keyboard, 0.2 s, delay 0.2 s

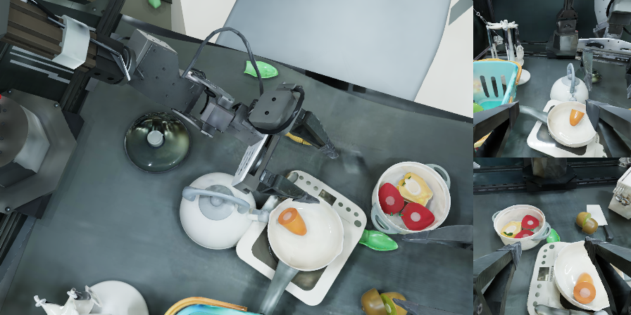R 123 631 188, 85 30 -43, -43 -5 -90, 67. L 204 565 53, -94 24 23, 24 -1 97, 68. Camera 783, 1 95 32, 100 -1 0

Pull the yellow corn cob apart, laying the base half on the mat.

R> a11 f20 w35 i2 q2 j4 L> d1 f4 w22 k3 e3 l6
